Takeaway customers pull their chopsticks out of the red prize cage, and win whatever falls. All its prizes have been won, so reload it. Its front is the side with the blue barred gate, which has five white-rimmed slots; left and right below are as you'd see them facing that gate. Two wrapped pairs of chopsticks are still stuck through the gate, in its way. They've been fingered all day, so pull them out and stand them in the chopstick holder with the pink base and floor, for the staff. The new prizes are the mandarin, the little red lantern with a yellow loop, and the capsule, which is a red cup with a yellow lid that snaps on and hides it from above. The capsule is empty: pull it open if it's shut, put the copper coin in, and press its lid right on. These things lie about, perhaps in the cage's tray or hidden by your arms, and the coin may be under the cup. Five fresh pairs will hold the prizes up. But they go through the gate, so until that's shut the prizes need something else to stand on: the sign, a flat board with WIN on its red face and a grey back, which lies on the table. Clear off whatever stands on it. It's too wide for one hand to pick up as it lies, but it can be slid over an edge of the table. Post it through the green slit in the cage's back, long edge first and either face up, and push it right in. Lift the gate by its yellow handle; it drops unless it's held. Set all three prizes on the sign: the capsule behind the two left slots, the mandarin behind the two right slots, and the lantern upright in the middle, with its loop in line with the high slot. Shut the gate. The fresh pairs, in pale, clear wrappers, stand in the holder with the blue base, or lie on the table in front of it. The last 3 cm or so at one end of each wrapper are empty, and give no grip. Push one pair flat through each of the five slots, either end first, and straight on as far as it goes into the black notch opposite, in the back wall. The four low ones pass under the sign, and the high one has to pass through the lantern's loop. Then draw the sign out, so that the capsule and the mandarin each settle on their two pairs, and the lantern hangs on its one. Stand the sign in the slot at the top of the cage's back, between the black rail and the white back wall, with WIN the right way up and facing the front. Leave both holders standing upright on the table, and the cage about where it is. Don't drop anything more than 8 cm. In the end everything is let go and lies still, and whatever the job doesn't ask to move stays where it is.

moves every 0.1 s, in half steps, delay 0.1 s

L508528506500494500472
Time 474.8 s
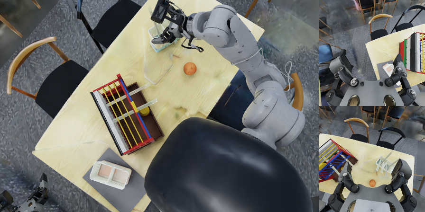C581 R500708357425559530535497594121e601720309 L398702221450557565580502561121e476716138

L515556511499486498472
L522562513499488496481e534504478
L523560514499490496467e530498474
L522568510496488498471
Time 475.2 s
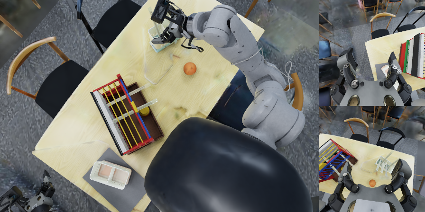C581 R500708357425559530535497594121e601720309 L400712223444558559573501568084e482718137

L525562513497490497481
L532560509499488496471
L534562505500484497474
L542570506499484496483
